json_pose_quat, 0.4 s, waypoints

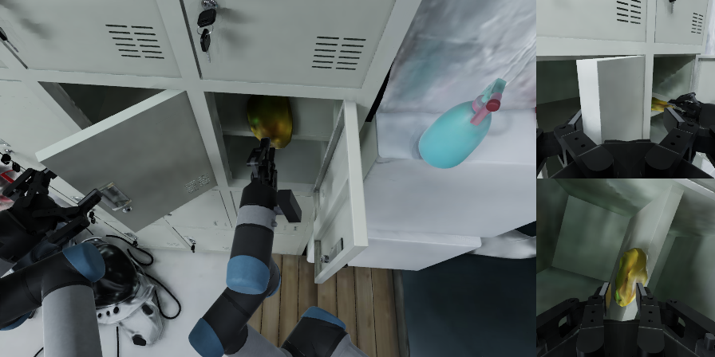R 708 167 478, 99 -6 -12, -13 -31 -94, 30. L 562 482 597, 82 -57 -4, -57 -82 0, 85. Camera 349 140 1120, 41 3 -91, 7 -100 0
{"right": {"position": [0.708, 0.167, 0.478], "rotation": [0.372, -0.595, 0.454, -0.549], "gripper": 0.030}, "left": {"position": [0.562, 0.482, 0.597], "rotation": [0.209, 0.689, -0.215, 0.660], "gripper": 0.085}}

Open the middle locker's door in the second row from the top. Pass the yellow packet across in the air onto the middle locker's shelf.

{"right": {"position": [0.695, 0.169, 0.463], "rotation": [0.467, -0.487, 0.536, -0.507], "gripper": 0.047}, "left": {"position": [0.478, 0.388, 0.600], "rotation": [0.218, 0.718, -0.252, 0.611]}}
